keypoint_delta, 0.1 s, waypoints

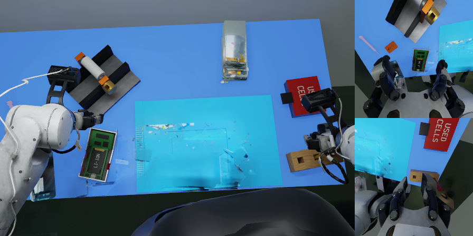R 349 842 169, -14 95 30, 95 4 30, 36. L -254 837 222, 1 94 34, 100 2 -9, 106. Camera 1005, 0 97 25, 100 0 0

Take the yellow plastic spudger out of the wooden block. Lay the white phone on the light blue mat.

R519499483516508483508506477 L505522497493508475503506480
